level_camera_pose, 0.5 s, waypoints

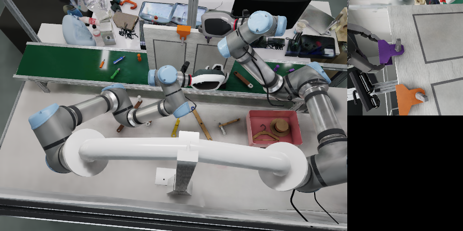R 188 950 898, 5 86 50, -99 -1 12, 69, tips -32 89 207, -30 172 207, -24 122 123, -46 121 109, -64 115 91. L 231 1082 726, 31 65 70, 93 -5 -37, 89, tips 36 79 204, 29 183 204, 26 121 119, 47 120 105, 66 113 87. Camera 1623, 0 92 40, 100 0 0
R547737474505586550401499512069t500500500i500500500m500500500r500500500l500500500 L558770431531565570593495463089t500500500i500500500m500500500r500500500l500500500

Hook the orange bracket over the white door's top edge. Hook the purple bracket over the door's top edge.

R547743475505586550401499512022 L558771431531565570593495463096t500501500
